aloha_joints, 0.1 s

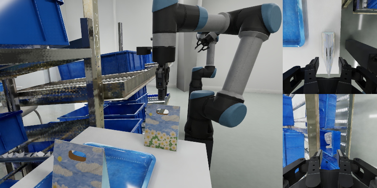R joints -88 -107 100 -81 -134 183, 21 -240 334, 69 0 -72, -72 0 -69, 32. L joints -136 -111 113 -92 -90 44, 150 934 195, -1 -1 -100, 0 -100 1, 42. Camera 59 1494 346, 28 -92 -26, -96 -29 0
[-2.371, -1.930, 1.980, -1.613, -1.571, 0.769, 0.50, -1.530, -1.865, 1.753, -1.421, -2.331, 3.197, 0.37]

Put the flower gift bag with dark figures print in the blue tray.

[-2.371, -1.926, 2.042, -1.681, -1.572, 0.769, 0.36, -1.530, -1.865, 1.753, -1.421, -2.331, 3.197, 0.37]
